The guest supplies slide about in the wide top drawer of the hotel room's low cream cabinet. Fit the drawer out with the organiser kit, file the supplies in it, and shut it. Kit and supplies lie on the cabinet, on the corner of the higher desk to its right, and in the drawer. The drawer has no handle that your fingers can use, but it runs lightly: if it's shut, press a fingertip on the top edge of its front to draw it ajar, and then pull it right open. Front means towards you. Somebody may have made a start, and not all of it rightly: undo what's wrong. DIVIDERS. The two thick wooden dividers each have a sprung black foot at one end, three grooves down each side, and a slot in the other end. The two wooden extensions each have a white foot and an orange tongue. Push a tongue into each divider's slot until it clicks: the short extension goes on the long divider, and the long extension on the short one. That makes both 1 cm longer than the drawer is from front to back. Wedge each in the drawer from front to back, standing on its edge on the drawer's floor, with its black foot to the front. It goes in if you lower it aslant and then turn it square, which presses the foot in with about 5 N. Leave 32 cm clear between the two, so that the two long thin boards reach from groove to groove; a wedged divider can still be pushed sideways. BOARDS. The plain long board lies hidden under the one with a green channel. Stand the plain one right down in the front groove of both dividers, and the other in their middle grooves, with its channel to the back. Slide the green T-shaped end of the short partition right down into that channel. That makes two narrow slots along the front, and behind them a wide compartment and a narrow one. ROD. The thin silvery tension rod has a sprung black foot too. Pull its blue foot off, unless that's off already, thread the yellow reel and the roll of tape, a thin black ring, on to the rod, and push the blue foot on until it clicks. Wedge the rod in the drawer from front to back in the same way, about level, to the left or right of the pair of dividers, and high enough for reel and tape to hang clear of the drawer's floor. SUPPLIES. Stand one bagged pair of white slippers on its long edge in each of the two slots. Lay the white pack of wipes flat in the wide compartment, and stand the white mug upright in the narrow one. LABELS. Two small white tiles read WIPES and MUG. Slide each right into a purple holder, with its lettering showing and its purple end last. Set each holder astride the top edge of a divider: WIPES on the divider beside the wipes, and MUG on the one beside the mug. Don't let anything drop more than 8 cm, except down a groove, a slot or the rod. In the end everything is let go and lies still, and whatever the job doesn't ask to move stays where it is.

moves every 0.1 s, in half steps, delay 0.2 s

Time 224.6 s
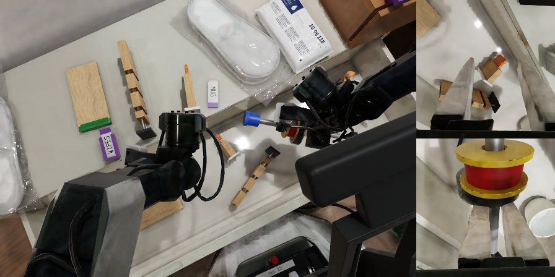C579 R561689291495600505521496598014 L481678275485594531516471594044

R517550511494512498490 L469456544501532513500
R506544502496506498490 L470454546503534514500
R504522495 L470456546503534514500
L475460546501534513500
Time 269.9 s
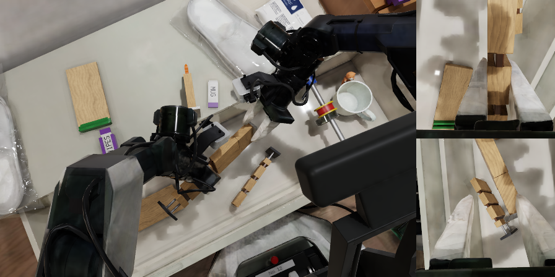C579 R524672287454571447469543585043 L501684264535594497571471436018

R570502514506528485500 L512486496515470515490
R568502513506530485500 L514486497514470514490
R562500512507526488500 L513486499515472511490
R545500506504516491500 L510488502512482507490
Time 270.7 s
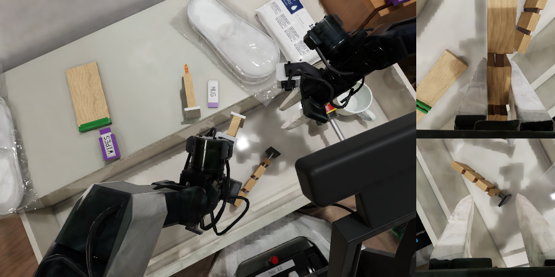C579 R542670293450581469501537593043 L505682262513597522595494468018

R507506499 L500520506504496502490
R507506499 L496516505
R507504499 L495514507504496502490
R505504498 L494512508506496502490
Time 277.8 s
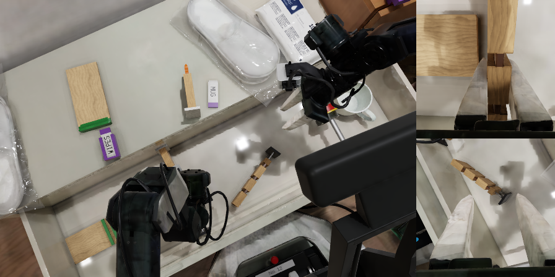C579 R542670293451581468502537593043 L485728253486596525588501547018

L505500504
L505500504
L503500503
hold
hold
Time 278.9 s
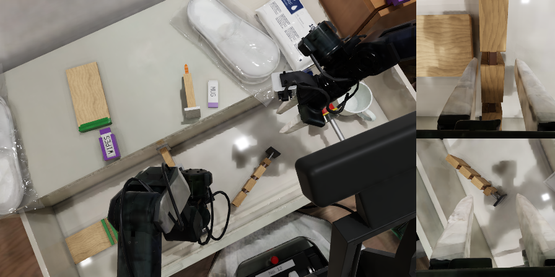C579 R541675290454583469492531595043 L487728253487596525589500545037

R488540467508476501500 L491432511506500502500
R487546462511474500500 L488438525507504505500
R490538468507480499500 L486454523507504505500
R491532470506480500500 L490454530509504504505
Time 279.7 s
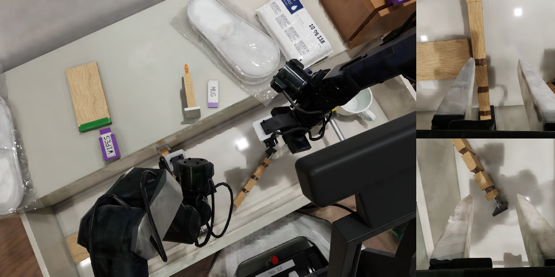C579 R537691278465587466459518590043 L487704263488592537593498536043

R488530478508482501500 L497450529508506506500
R487536469508478501500 L499436539513506505500
R493526475504486500500 L495454528509502504500
R491524479506486500500 L496458524507502503500
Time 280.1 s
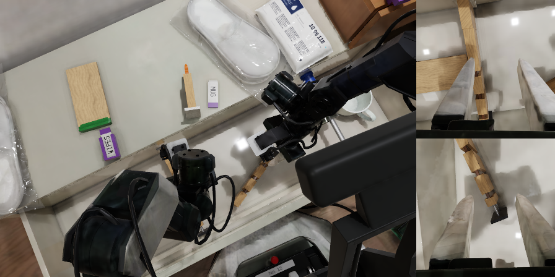C579 R535697274469589467449514585043 L488694270488589544595497531043

R489530478510480502500 L499450530508506506500
R485534472508478501500 L501436539513506505500
R493526475504486500500 L498456527509502504500
R492526477504486500500 L498462527509502504500
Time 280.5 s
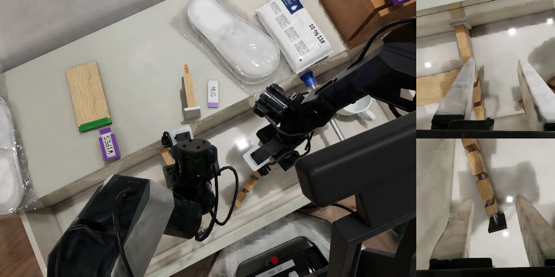C579 R534702270473591469439509579043 L490684276488585551597498526043

R490530477508482501500 L498458536508506506500
R486536471508478501500 L502444548511506505500
R493526475504484500500 L496458535510502502500
R492526477506486500500 L496468537507502503500
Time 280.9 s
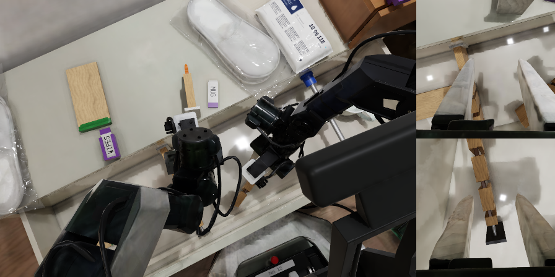C579 R532708266476592470430505571043 L491675284490581557598498521043

R490530477508482501500 L495470548508504506500
R485532472508480501500 L498464558511504505500
R493526475504486500500 L497478538506502502500
R496512488502494501500 L495490533
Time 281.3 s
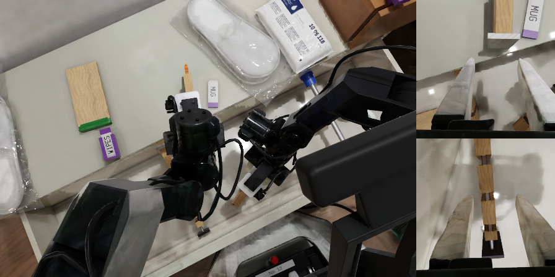C579 R531713262479594473423502563043 L491667293490576564599499517043

R496502498 L493498532499500502500
L493498532
L492500525
L490502520
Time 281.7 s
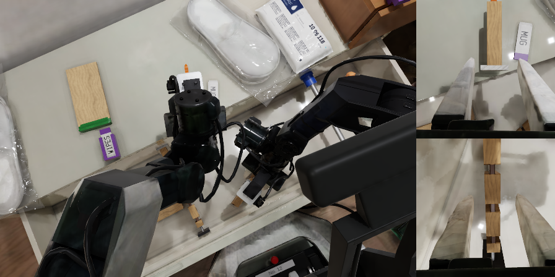C579 R530715261480594472421501561043 L492664300491575565599499515043

L489502515
L491504511499498502500
L491504511
L491506511
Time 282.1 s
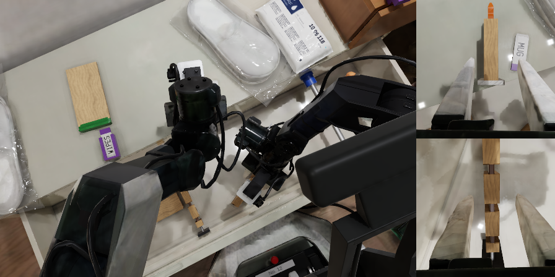C579 R530715261480594472421501561043 L492663304491575565599499515043

L489506511
L489506506
L489508500
L490510498
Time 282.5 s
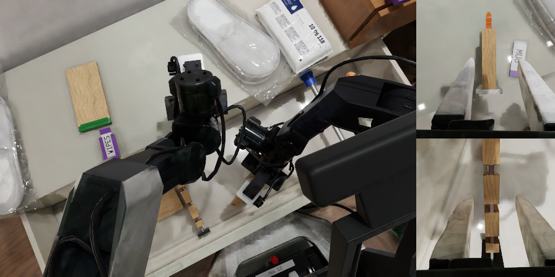C579 R530715260480594473421501561043 L493662307491575566599499515043

L491510496
L489508495
L489508495
L489508495
L489508495
L489508495
L489508495
L493506497
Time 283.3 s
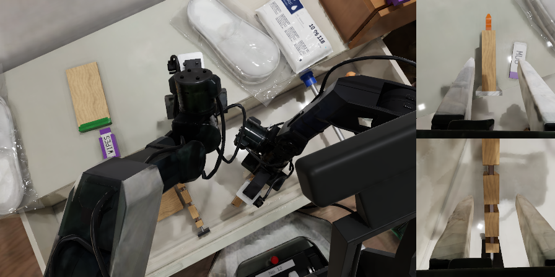C579 R530715260480594473421501561043 L492662307491575566599499515043

L496506498
L499504497
L499504497
hold
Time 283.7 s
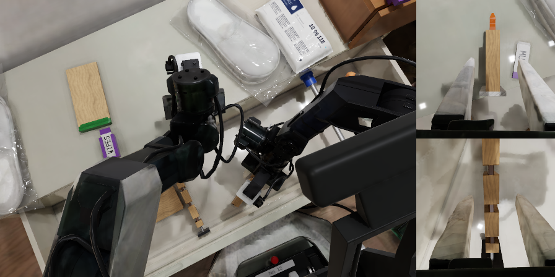C579 R530715260480594473421501561043 L491663307490575565599500516043

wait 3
R500526496 L496522505
R497552490500498500500 L496540509
R503546488 L498534506
R506544490 L499528508
R500538496 L498522514
R496536500 L497522514503500497500
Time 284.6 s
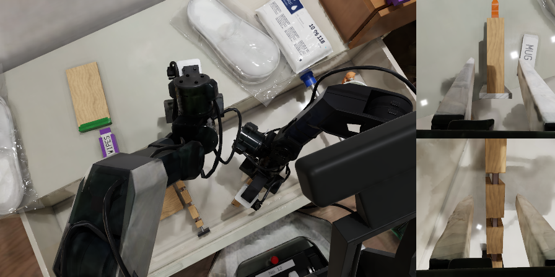C579 R530722259481594472420501560043 L491670306490577563599501515043

R502532494 L499520508
R503518497 L496516509
R500506500 L497512512
R499502502 L498512510
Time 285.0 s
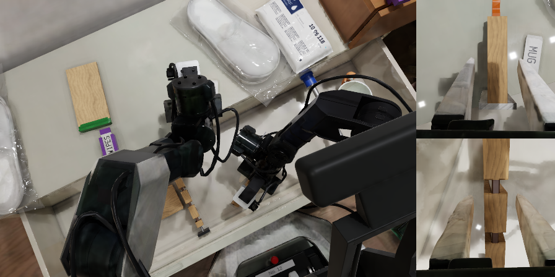C579 R529728258480594473420501560043 L490674308491576564599499515043

L500512511
R503502499 L500510511
R504502500 L500510511
R504502500 L499508508
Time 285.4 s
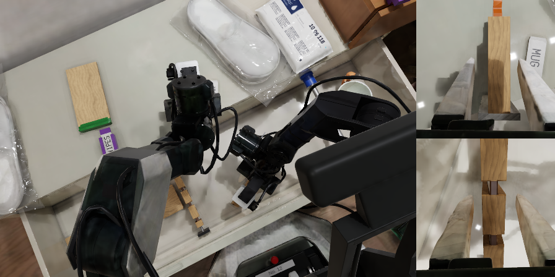C579 R529728259480594473420500560043 L490677309491576564599499515043

R504502500 L500502506
L500498506
R503502499498500499460 L500496506502500501460
R503502499498500499460 L500496506502500501460
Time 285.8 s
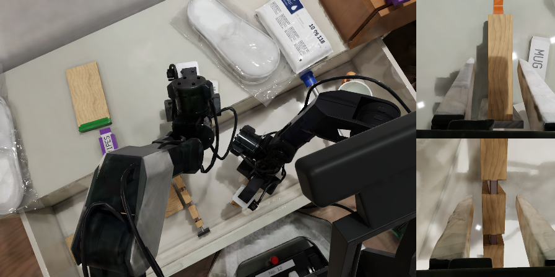C579 R529728259480594473420500560043 L490679309491576564599499515043

R503502499498500499472 L500496504500498500467
R503502499501500498483 L500496504500500500467
R502502501500500500483 L500494504503500499467
R502502501500500500483 L500496504
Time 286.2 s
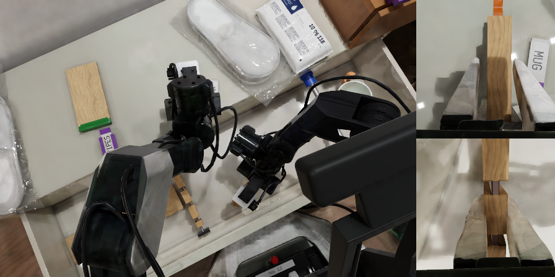C579 R529728258480594473420500560018 L490679310491576564599499515033

L501496503
L501496503
L501496503
L500496504
L501496503
L501496503
L500496504
L500496504
L501496503
hold
L501496503
L501496503
L501496503
L501496503
L501496503
L501496503
L499498502
R500476500 L499498502500500500514
R500450500 L499500502500500500511
R501456498 L500480494500500500508
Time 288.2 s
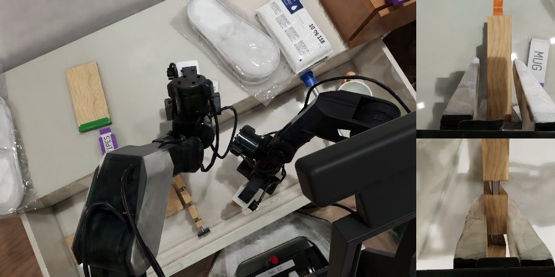C579 R529727258480594473420500560018 L490679310491576564599499515034

R488470502 L501462487
R489486500 L503452486
R494492498 L504468491
R494492498 L504480491
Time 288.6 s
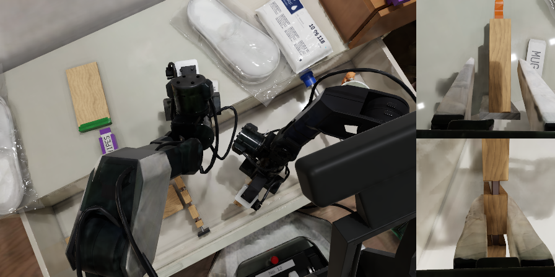C579 R530723259481594473419501559018 L490674309491576565599499516043

R493492495 L503484488
R493492497 L503484488
R494492498 L501480492
R495490496 L503482493
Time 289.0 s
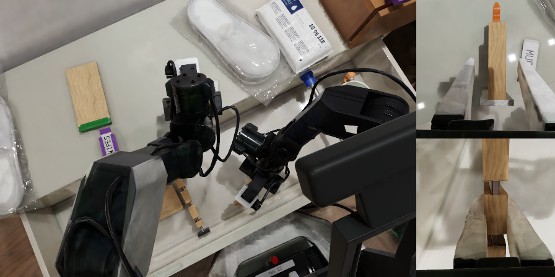C579 R530723259481594473420501559018 L490670308491576565599499515043

R495492496 L503486493
R494492498 L503486493
R493490497 L500488494
R493490497 L502492494
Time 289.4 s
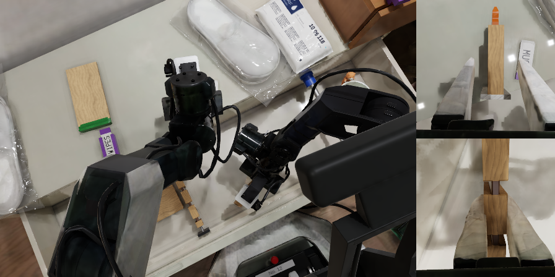C579 R530723259481594473419501559018 L491666307491575565599499516043

R493492497 L502498496
R493492497 L502500496
R493492497 L502502496
R494490498 L502502496
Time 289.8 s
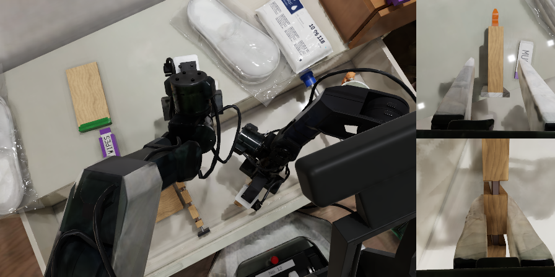C579 R530723259481594473419501559018 L491665307491575565599499516043

R493490497 L502500496
R493492497
R493492497
R493492497
R493490497 L500502496
R493490497
R494492498
R493492497
R493490497
R493492497
R493492497
R493492497
R493490497
R493490497
R494492498
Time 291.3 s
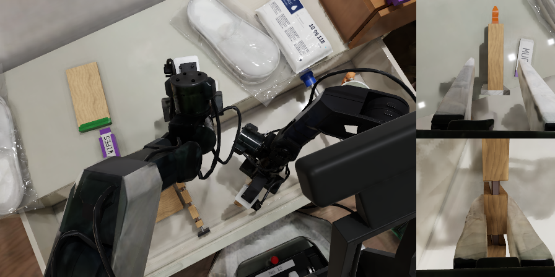C579 R530723258481594472420501559018 L491665306491576565599499515043

R496492500
R496492500
R496492500
R496492500
R496492500
R494492500 L501520509
R496494500 L498536516
R496494500 L497544518
R496494500 L499530513
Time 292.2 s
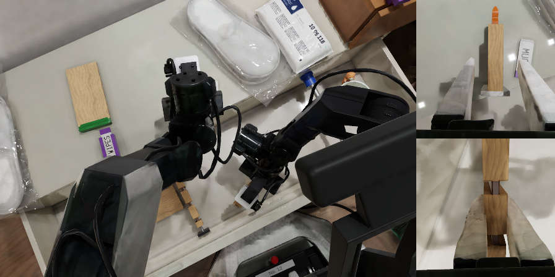C579 R530723258481594472420501559018 L491668307491576564599499516043

R496494500 L499518513
R496494500 L498516514
R496494500 L497516514
R496494500 L498520510
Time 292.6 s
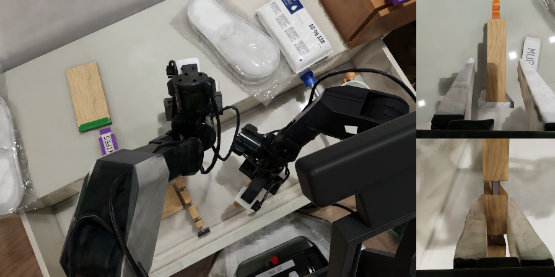C579 R530723258481594472420501559018 L490673309490576564599499516043

R496494500 L500518511
R496494500 L500516511
R496494500 L500516511
R496494500 L499514508
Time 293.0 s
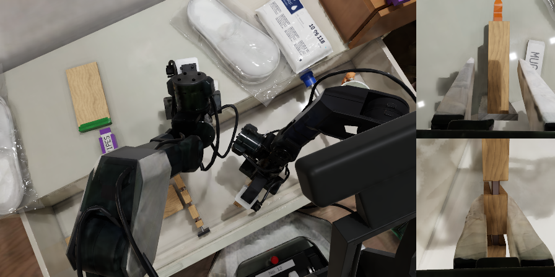C579 R530723258481594472420501559018 L490676310490577564599499516043

R496496500 L499508508
L500502506
L500500506502500501460
L500500504502500501460
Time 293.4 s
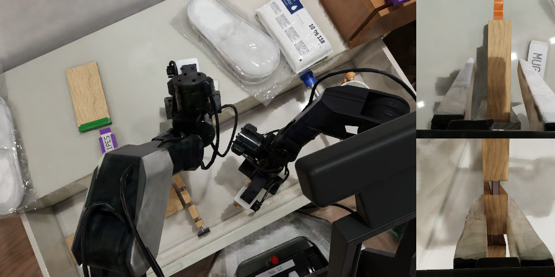C579 R529722258480594472420501559018 L490678311490577564599499516043

L500500504502500501472
L501502503502500501482
L501500503502500501482
L498500504502500501482
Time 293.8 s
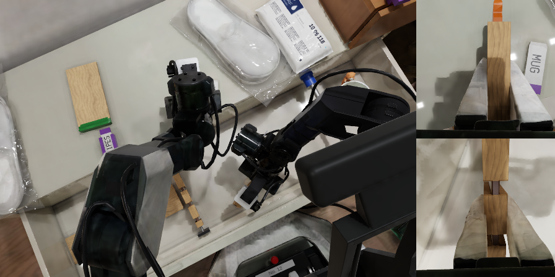C579 R529722258480594472420501559018 L490678311490576564599499516018

hold
hold
hold
hold
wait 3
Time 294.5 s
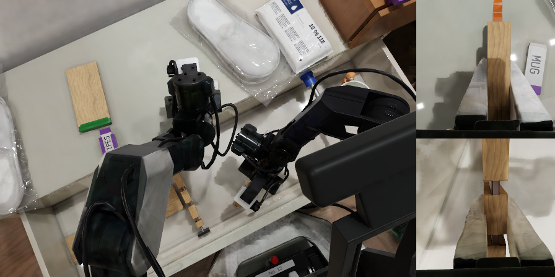C579 R529722258480594472420501559018 L490678311490576564599499516018

R495476513489512500490 L500476496498504499490
R488454523478522500490 L500452489496510498490
R480440539477526504490 L498452478493520495490
R477440545477526504490 L497464471490530492490
R483442536475526503490 L494482461485532494490
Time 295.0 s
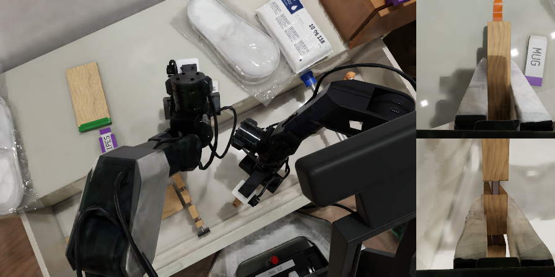C579 R527715261477590463427509568018 L491673309496578563600498508018

R484442534475526503490 L491490458484532496490
R484442534477526504490 L494488461487532495490
R482442538477526504490 L493486460487530495490
R483442536475526503490 L493486460485530494490
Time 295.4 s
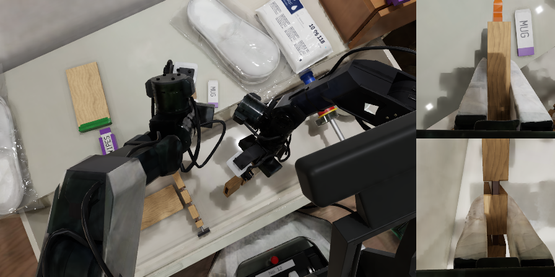C579 R524705266469583454439521577018 L490672302512583554599495486018

R485442537476526501490 L494486461485532494490
R483442536478524502490 L493486465487532495490
R483440536477524504490 L493484465487530495490
R489464526486516503490 L493484465487530495490
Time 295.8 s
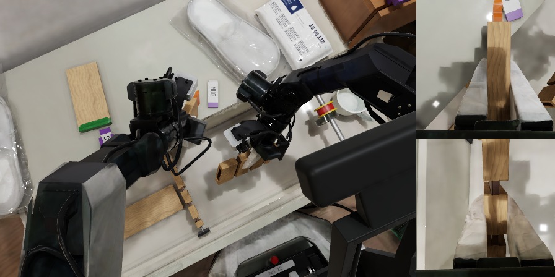C579 R521694272460574446454535582018 L490671293526588540592489464018

R497488514497506503490 L495484465488532493490
L495484465488532493490
L494486463487530495490
L495488464485530494490
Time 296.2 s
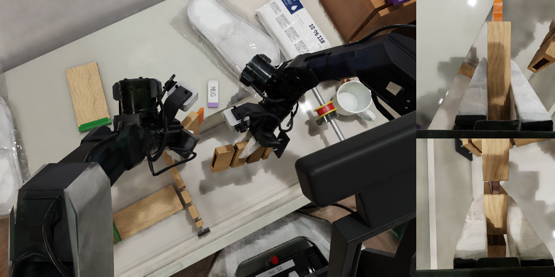C579 R519688276454569444461541583018 L489670284538590521579480441018

L496490462485532494490
L496492462485532494490
L497492460483530493490
L497490464485528494490
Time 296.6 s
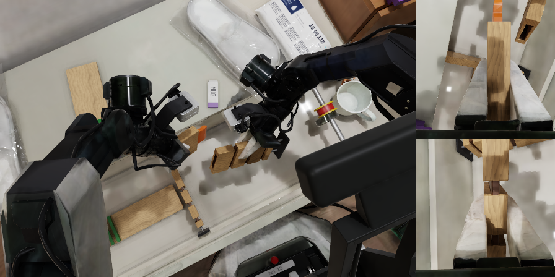C579 R519688276454569444461541583018 L488668276544590502562472427018

L498492469487524495490
L499492476490520494490
L507496488493512495490
L515500495496506498490
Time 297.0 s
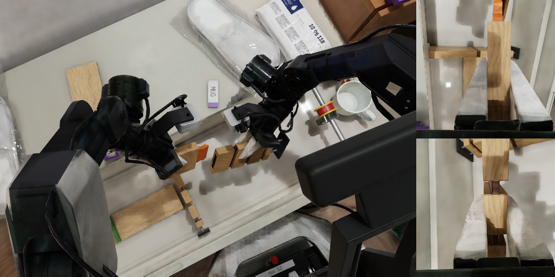C579 R519687276453569444461541582018 L487667269545588486546463419018

L519500497496504498490
L521498496497506497490
L519500497496506498490
L517500496496506498490
